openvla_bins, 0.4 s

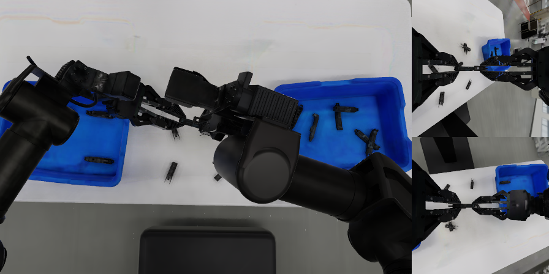R 1 -33 689, -32 5 95, 27 -95 14, 13. L -64 -40 749, 76 29 58, -26 95 -14, 13. Camera 851, 0 -14 -99

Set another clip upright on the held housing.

123 128 140 128 128 128 0 128 128 128 128 128 128 0
